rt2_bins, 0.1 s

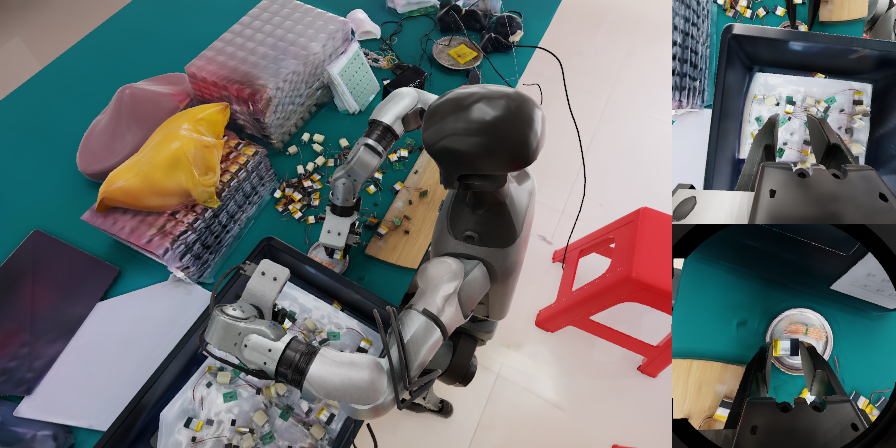R 228 35 38, -8 45 -89, 99 15 -1, 29. L 258 231 149, -3 -50 -86, -100 5 0, 30. Camera 62 418 867, 20 -47 -86, -92 -40 0

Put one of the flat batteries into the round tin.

0 128 128 127 128 128 128 198 128 128 128 128 128 128 160
